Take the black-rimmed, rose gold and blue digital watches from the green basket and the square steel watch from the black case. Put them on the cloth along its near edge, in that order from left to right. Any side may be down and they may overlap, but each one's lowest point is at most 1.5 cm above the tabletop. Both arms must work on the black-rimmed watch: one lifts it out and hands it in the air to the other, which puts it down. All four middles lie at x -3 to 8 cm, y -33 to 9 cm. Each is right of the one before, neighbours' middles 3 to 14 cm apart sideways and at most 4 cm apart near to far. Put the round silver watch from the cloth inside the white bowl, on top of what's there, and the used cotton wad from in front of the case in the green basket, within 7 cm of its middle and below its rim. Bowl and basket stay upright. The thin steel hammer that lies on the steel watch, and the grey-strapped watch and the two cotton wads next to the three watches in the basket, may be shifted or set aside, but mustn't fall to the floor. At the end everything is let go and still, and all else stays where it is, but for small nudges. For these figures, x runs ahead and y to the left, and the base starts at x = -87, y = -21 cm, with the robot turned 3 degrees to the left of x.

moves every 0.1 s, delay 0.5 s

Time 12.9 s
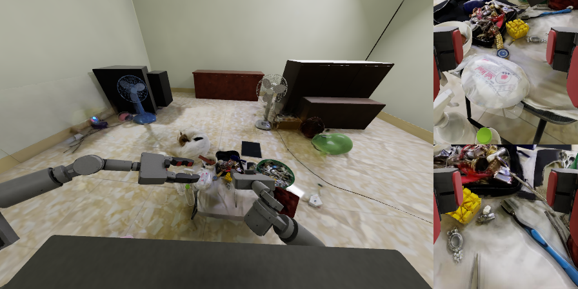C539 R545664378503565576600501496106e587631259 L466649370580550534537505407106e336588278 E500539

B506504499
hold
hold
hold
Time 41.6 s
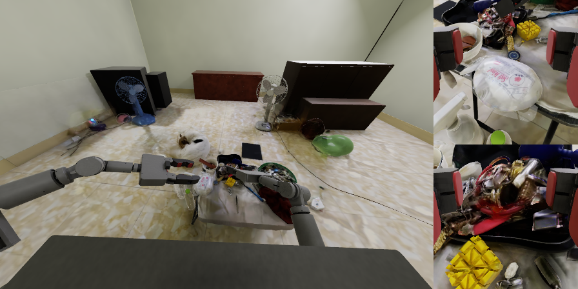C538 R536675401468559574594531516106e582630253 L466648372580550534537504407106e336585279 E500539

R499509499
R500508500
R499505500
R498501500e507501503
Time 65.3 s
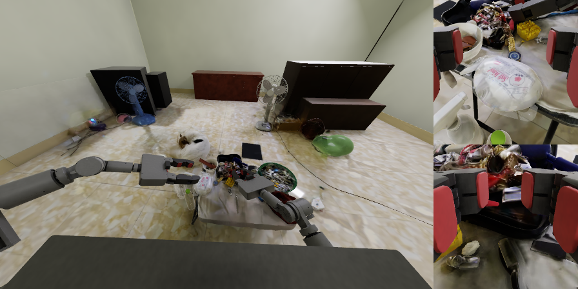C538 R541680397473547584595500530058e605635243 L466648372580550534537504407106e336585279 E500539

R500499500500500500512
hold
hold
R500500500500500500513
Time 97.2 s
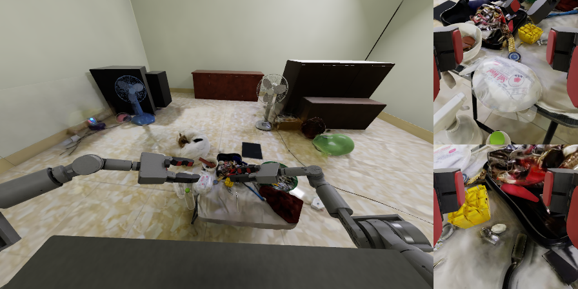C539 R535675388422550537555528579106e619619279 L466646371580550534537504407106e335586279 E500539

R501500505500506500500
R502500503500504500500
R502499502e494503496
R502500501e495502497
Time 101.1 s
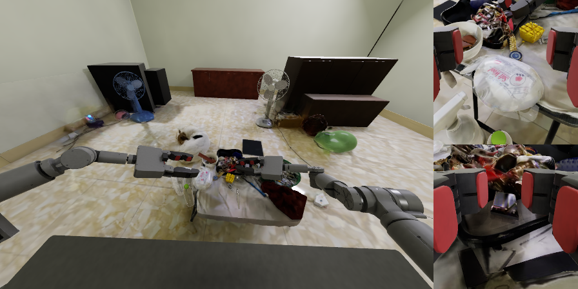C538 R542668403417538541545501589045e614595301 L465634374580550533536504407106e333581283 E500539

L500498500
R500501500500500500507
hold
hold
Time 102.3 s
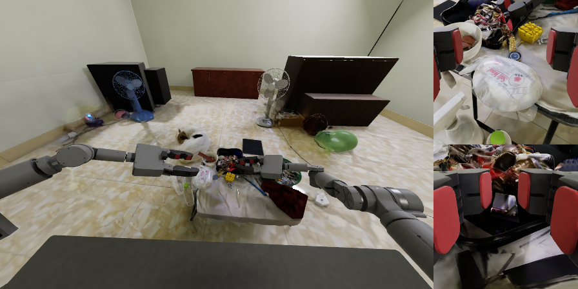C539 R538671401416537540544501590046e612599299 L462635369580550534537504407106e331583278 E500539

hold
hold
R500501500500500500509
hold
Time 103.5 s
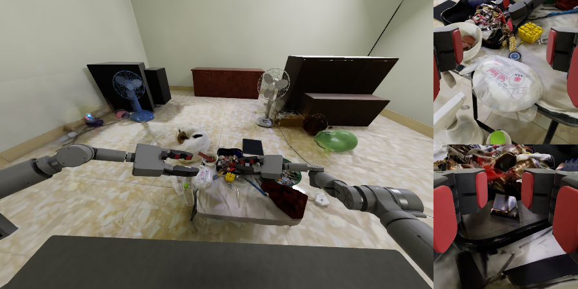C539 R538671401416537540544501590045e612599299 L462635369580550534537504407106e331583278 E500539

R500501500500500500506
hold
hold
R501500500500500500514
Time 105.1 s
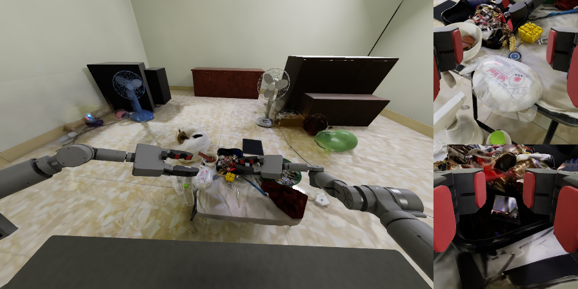C539 R538670401416537540544501590049e612599299 L463635369580550534537504407106e331583278 E500539

R500500500500500500513
hold
hold
R500501500500500500509
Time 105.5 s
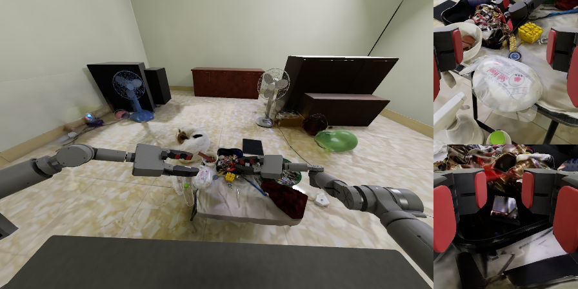C539 R538670401416537540544501590043e612599299 L463635369580550534537504407106e331583278 E500539

R500501500500500500507
hold
hold
R500500500500500500513
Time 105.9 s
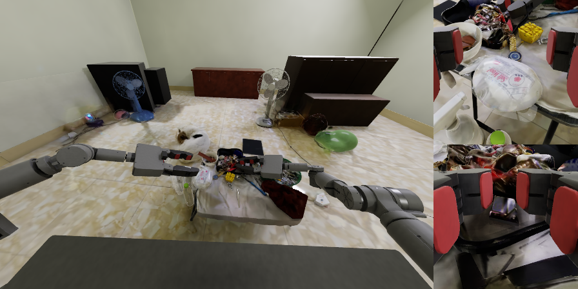C539 R538670401416537540544501590043e612599299 L463635369580550534537504407106e331583278 E500539

hold
R500501500500500500505
R500501500500500500514
hold
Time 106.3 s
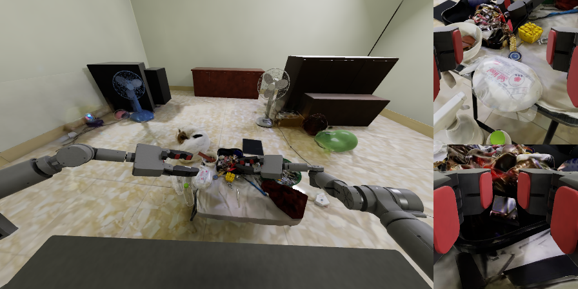C539 R538670401416537540544501590047e612599299 L463635369580550534537504407106e331583278 E500539

hold
R500500500500500500511
hold
hold
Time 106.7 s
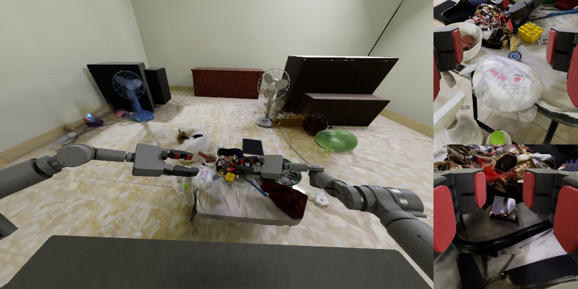C539 R538670401416537540544501590054e612599299 L463635369580550534537504407106e331583278 E500539

R499501500500500500509
hold
hold
R500500500500500500506
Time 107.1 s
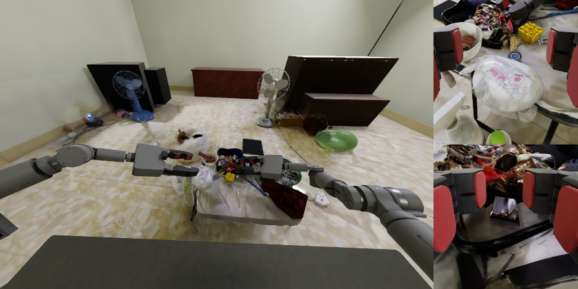C539 R538670401416537540544501590046e612599299 L463635369580550534537504407106e331583278 E500539

R501499499500500500515
R502497499
R503498499
R503500498500500499509
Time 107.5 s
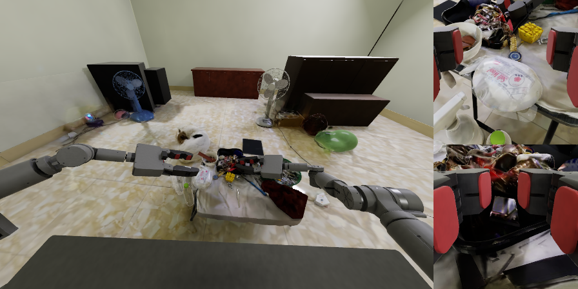C539 R538670401416537540544501590043e612599299 L463635369580550534537504407106e331583278 E500539

R503502498500500499494e504515491
R501504499e503515491
R500506498499501500509
R501505499500500500492
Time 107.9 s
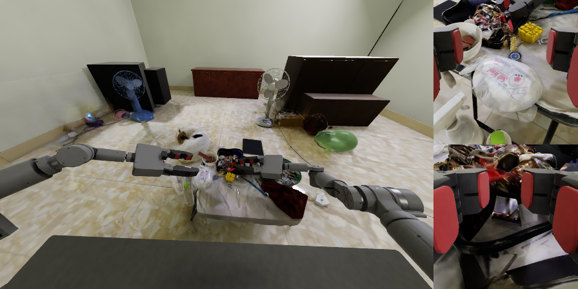C539 R538670400416537540543501590054e613600298 L463635369580550534537504407106e331583278 E500539

R500503499500500500460e498493506
R499499501500500500466
R500504500499500500483e496495505
R499503501e495494506
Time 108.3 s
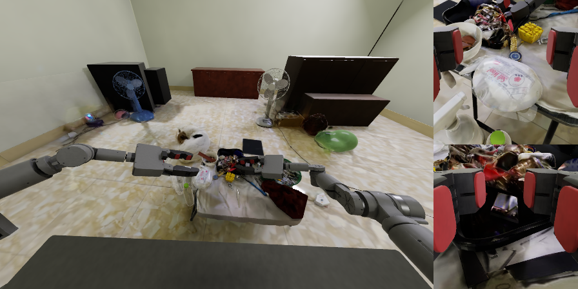C539 R539670400416538540543501590049e614603296 L463635369580550534537504407106e331583278 E500539

R497501501
R497500502
R497501501
R497501501
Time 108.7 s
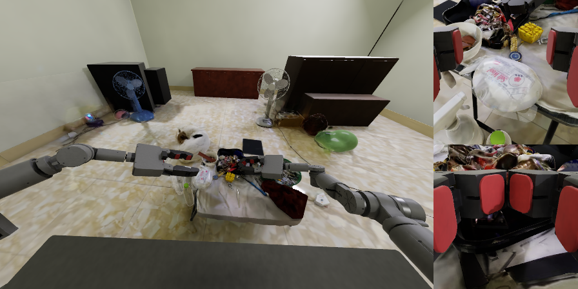C539 R539671400416537540543501590002e614602296 L463635369580550534537504407106e331583278 E500539

R498501501
R498501501
R498496500
R499492500
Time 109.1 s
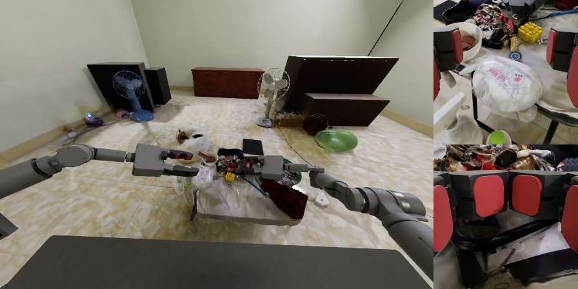C539 R539671400417538540544501590001e613600298 L463635369580550534537504407106e331583278 E500539

R500488499
R500485499
R501482499e500489496 Le502491497
R502477498
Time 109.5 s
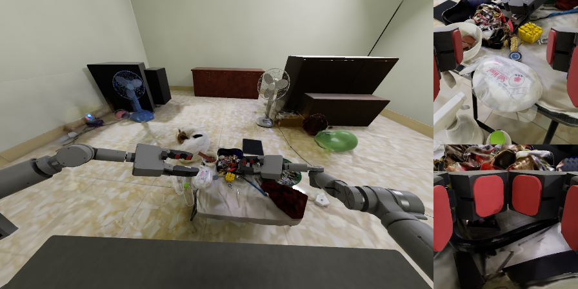C539 R539671401417538541544501590001e613599298 L463635369580550534537504407106e331583278 E500539

R501486498
R500497499 L500503500
L500504500
L499504500
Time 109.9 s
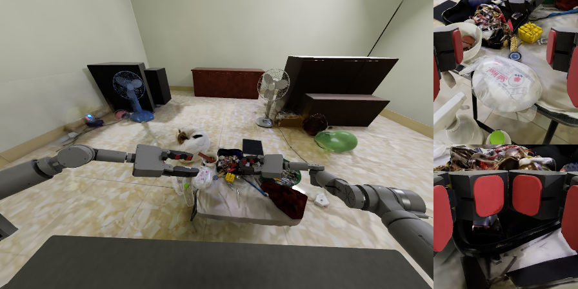C539 R538669400416538539543502590001e613599298 L463636369580550534537504407106e331584277 E500539

L500502500
hold
hold
hold
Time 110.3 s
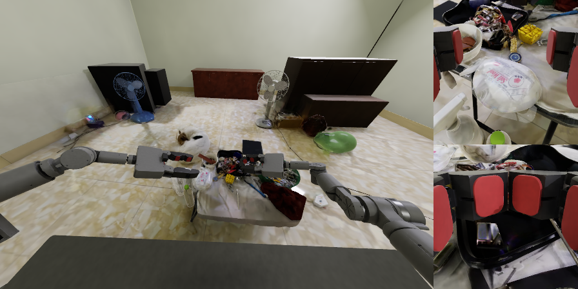C539 R542663407416538539543501590001e618603300 L466635376580550534537504407106e335582284 E500539

hold
hold
hold
R499498495498500500540
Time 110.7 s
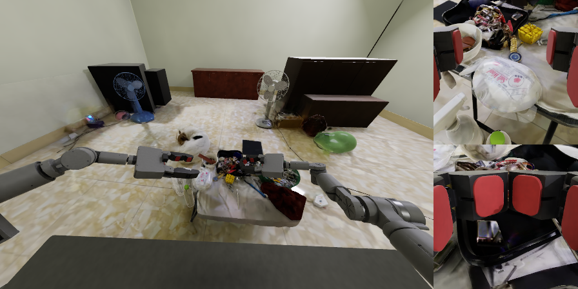C539 R542664406416538539543501590001e618603300 L466636376580550534537504407106e335582284 E500539

R498497490496501499540
R497498482492502499540e505525478
R496499476490502499540
R496498474489502498540
R495497475489502498531
R495496475490502499535
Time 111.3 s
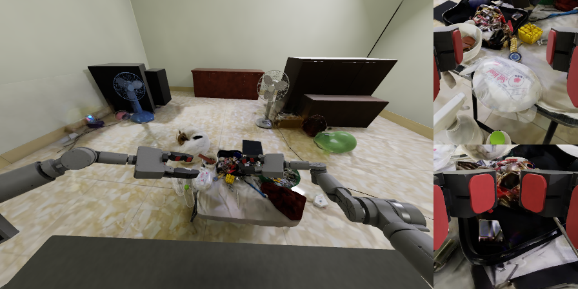C539 R542664405417539539544503590026e619605298 L466636376580550534537504407106e335582284 E500539

R495497475489502499510
R497498481491501499500
R498498486494501499500
R499504492e495503497
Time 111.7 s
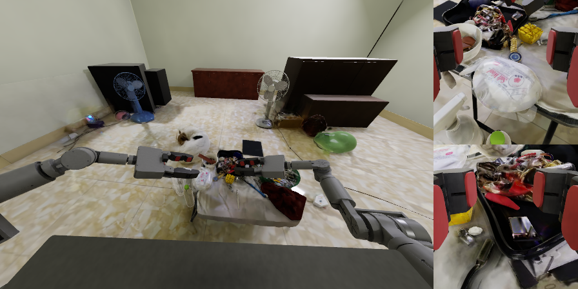C539 R540662396418545536547516587087e621614290 L466636376580550534537504407106e335582284 E500539

R500509498e493503498
R500513499
R499512499
R500510500
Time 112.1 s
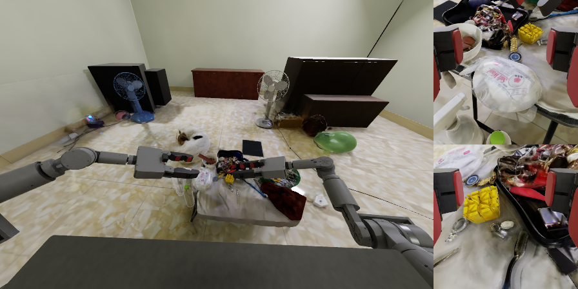C539 R538660388419550531549527583106e622617287 L466636376580550534537504407106e335582284 E500539

R500509500
R499505500
hold
hold
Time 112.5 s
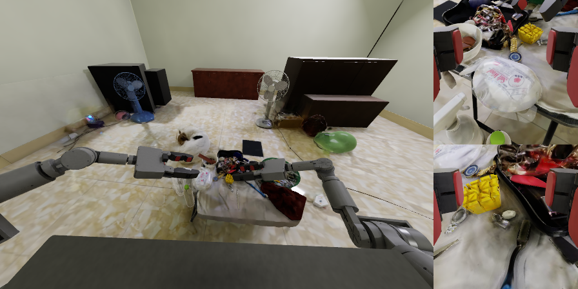C539 R538665386420552530549527582106e620618286 L466636376580550534537504407106e335582284 E500539

R500501501500502500500
R499500504500505500500
R498501506499507500500
R498502508499510500500
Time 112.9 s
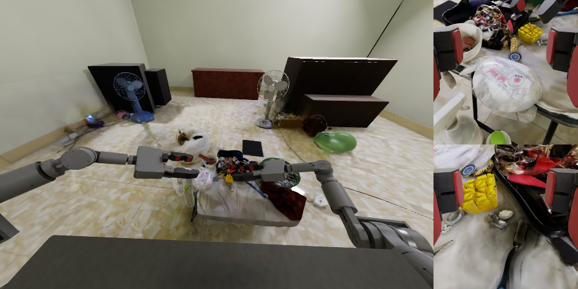C539 R538666387420551531549527583106e620618285 L466636376580550534537504407106e335582284 E500539

R497501510499512500500
R496501510499512500500
R496501510500512500500
R496502510500512500500
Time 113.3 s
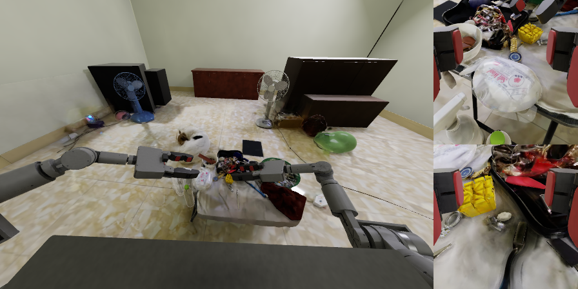C539 R538666388421551535553527581106e619621282 L466636376580550534537504407106e335582284 E500539

R497502510499512500500
R497501508499511500500e483509484
R498501506500509500500e483507487
R499503504500505500500
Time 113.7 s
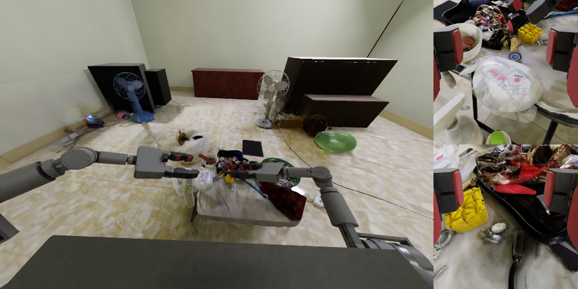C539 R536666393428551547566527570106e617626274 L466636376580550534537504407106e335582284 E500539

R499500503500503500500
hold
hold
R500495499
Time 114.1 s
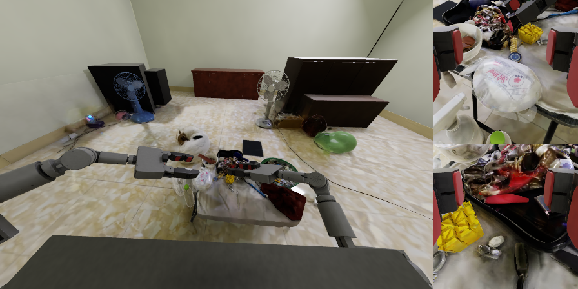C539 R535666397436551558576528559106e612631268 L466636376580550534537504407106e335582284 E500539

R500489499
R504485502501497499500
R507483504504494499500
R514491507508489499500
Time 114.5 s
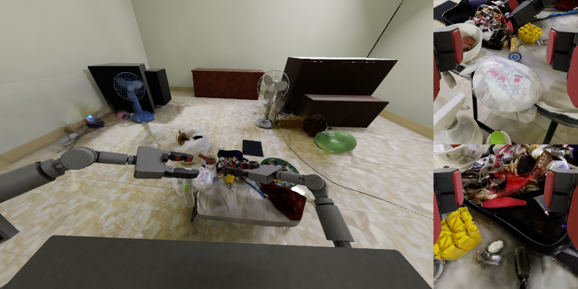C539 R535666398439550561578527556106e609632266 L466636376580550534537504407106e335582284 E500539

R519500508511484498500
R521500509513482498500
R523501511513481498500
R520501510510484498500
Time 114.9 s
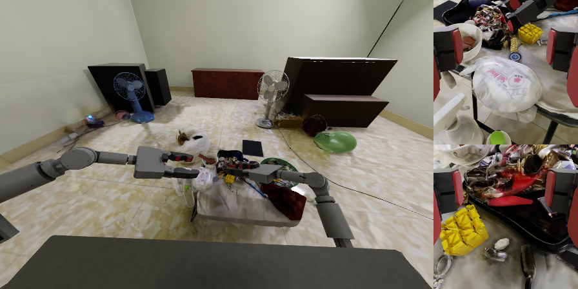C539 R535664397437551559576526559106e611630268 L466636376580550534537504407106e335582284 E500539

R517502508509486498500
R511498506507490499500
R507498504504494500500
R503498502502498500500
